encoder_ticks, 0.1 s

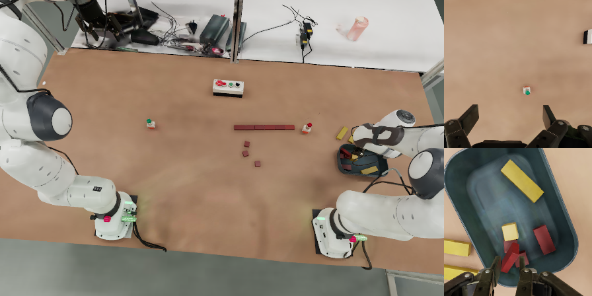R joints -20 -8 1 -161 0 154 97, 358 -647 95, 0 -1 -100, -91 42 -1, 30. L joints -1 6 -1 -80 -3 86 1, 584 515 483, 0 -8 -100, -3 -100 8, 88. Camera -141 14 1178, 39 1 -92, 8 -100 2
1824,1958,2054,215,2047,3798,3151,30,2036,2120,2042,1136,2013,3024,2064,88

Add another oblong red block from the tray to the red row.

1822,1951,2077,190,2017,3845,3254,30,2036,2120,2042,1136,2013,3024,2064,88
